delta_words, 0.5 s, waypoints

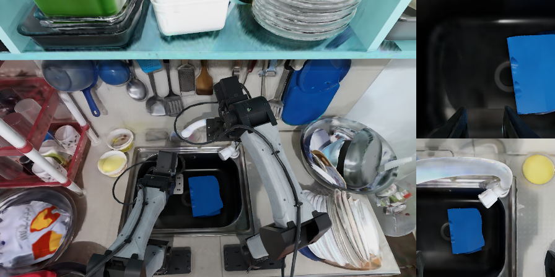R 73 562 400, -1 89 45, 100 -1 4, 97. L -127 781 332, -3 90 43, 100 1 4, 30. Camera 1002, 1 83 56, 100 -1 0

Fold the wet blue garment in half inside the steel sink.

done
